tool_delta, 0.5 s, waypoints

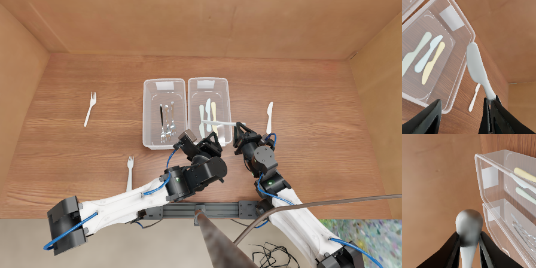R 166 698 266, -30 23 93, -19 93 -30, 20. L 57 666 210, 27 44 86, 55 -80 24, 46. Camera 899, 4 95 32, 100 -4 0

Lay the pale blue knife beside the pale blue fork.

R500500500500500500480 L487527540491516466501
